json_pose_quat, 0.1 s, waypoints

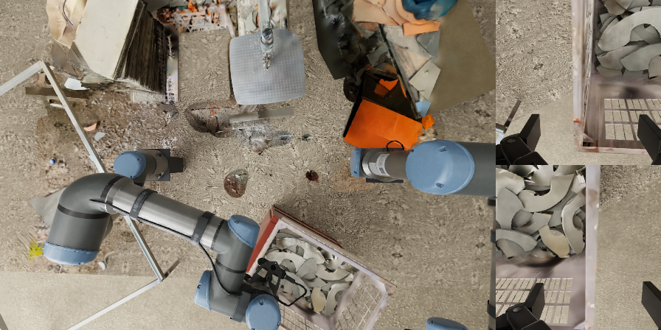R -556 -354 664, -22 12 -97, -50 -87 1, 87. L -391 35 635, -22 11 -97, -50 -87 1, 88. Camera -1 -3 1437, 0 7 -100, 0 -100 -7
{"right": {"position": [-0.556, -0.354, 0.664], "rotation": [0.030, -0.958, 0.257, 0.123], "gripper": 0.087}, "left": {"position": [-0.391, 0.035, 0.635], "rotation": [0.026, -0.958, 0.257, 0.123], "gripper": 0.088}}

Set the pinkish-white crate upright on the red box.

{"done": true}
